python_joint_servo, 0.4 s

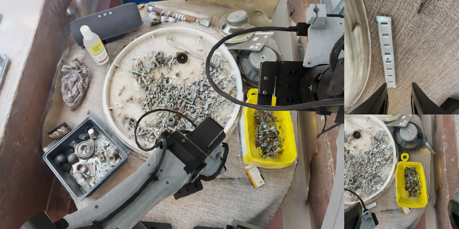R joints -13 76 97 -84 -6 -12, 271 -170 317, 47 0 -88, 1 -100 1, 98. L joints -39 75 40 -56 0 27, 143 12 49, -1 2 -100, -91 -41 1, 29. Camera 58 1 718, 35 6 -93, 8 -100 -4
right.servo_j([-0.229, 1.327, 1.701, -1.462, -0.101, -0.211])
right.gripper.move(0.098)
left.servo_j([-0.675, 1.311, 0.695, -0.975, -0.001, 0.477])
left.gripper.move(0.029)

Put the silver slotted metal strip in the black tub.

left.servo_j([-0.625, 1.393, 0.705, -0.904, -0.004, 0.494])
left.gripper.move(0.028)
